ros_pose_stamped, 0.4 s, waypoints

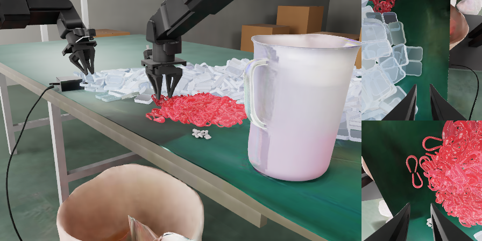R 404 30 79, 1 2 -100, 98 -19 1, 31. L 366 390 87, 6 -55 -83, -100 -10 0, 20. Camera -161 -726 337, 60 73 -33, 77 -63 1
right_pose: {position: {x: 0.4043, y: 0.0300, z: 0.0791}, orientation: {x: -0.771, y: -0.637, z: -0.009, w: 0.004}}
right_gripper: {position: 0.0309}
left_pose: {position: {x: 0.3664, y: 0.3898, z: 0.0865}, orientation: {x: 0.710, y: -0.643, z: 0.213, w: 0.193}}
left_gripper: {position: 0.0195}

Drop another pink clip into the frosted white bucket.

right_pose: {position: {x: 0.4008, y: 0.0426, z: 0.0578}, orientation: {x: -0.766, y: -0.643, z: -0.001, w: -0.001}}
right_gripper: {position: 0.0321}
left_pose: {position: {x: 0.3665, y: 0.3897, z: 0.0859}, orientation: {x: 0.710, y: -0.643, z: 0.212, w: 0.192}}
left_gripper: {position: 0.0194}
